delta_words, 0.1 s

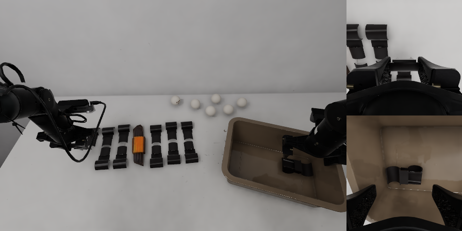R 360 491 272, 15 98 13, -95 11 30, 94. L -300 499 321, -1 99 15, -100 0 -8, 42. Camera 586, -1 75 66, 100 2 0

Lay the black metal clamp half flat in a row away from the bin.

R right 7 down 43 away 6 tipaway 0 close 1 L right 2 down 27 near 10 tipaway 0 close 3
